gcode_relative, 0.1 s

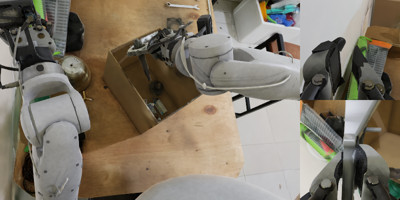R 485 -14 322, 64 13 -76, -66 -40 -63, 13. L 487 304 419, 95 31 0, 31 -95 0, 7. Camera 151 192 848, 29 -30 -91, -9 -96 28

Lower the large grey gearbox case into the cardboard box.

T1 G91 G1 X2.0 Y-1.3 Z-13.9 A0.0 B-0.2 C-0.1 S0.0
T2 G91 G1 X0.0 Y0.0 Z0.0 A0.0 B0.0 C0.0 S6.7
